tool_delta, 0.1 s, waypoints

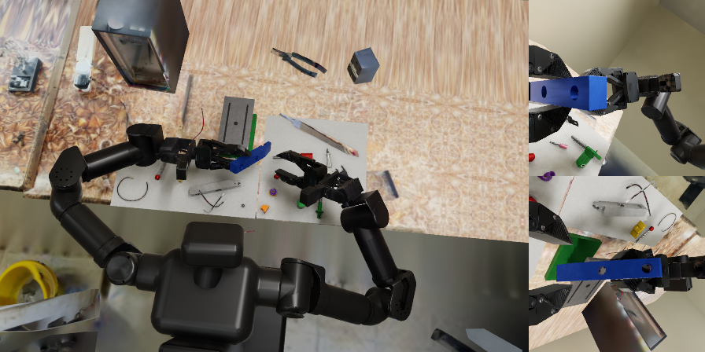R 52 1254 406, -76 42 49, 7 -70 71, 52. L -54 1241 415, 99 3 -11, -9 77 -63, 32. Camera 1445, 0 96 28, 100 0 0

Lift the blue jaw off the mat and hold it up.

R501501504500500499499 L502502504501501498468
